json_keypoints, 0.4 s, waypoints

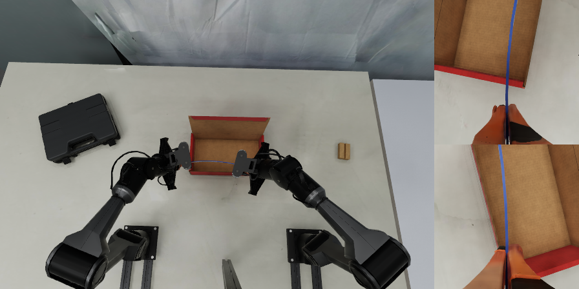R 242 -82 160, 23 28 -93, 95 -26 16, 2. L 252 153 149, 20 -32 -92, -97 -21 -14, 2. Camera 60 22 971, 31 0 -95, 2 -100 0
{"right": {"points": [214.3, -115.8, 272.1, 231.2, -79.4, 158.5, 252.0, -85.0, 161.9]}, "left": {"points": [227.9, 191.8, 259.6, 241.5, 150.6, 147.2, 262.6, 155.1, 150.2]}}

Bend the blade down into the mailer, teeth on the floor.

{"right": {"points": [224.6, -123.9, 257.0, 258.9, -86.9, 147.7, 275.5, -97.5, 151.1]}, "left": {"points": [233.4, 167.8, 247.0, 264.8, 127.3, 138.1, 281.8, 137.4, 141.0]}}
